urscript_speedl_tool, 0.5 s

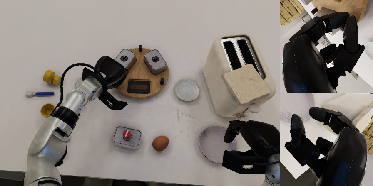R 236 564 131, -26 97 -3, -10 0 99, 21, tips 5 71 130, 4 99 126, -40 44 61. L -79 640 364, 3 98 18, -72 15 -67, 0, tips 0 -86 126, 1 -88 128, -41 -42 56. Camera 677, 0 89 45, 100 0 0

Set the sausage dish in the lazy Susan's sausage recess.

speedl(in_tool([0.000, 0.000, 0.000, 0.00, 0.00, 0.00]), a=5) # right
rq_move(182) # right
set_thumb([0.000, 0.000, 0.000]) # right
set_index([0.000, 0.000, 0.000]) # right
set_middle([0.000, 0.000, 0.000]) # right
speedl(in_tool([0.017, 0.008, -0.073, 0.00, 0.10, -0.08]), a=5) # left
rq_move(218) # left
set_thumb([0.000, 0.000, 0.000]) # left
set_index([0.000, 0.000, 0.000]) # left
set_middle([0.000, 0.000, 0.000]) # left
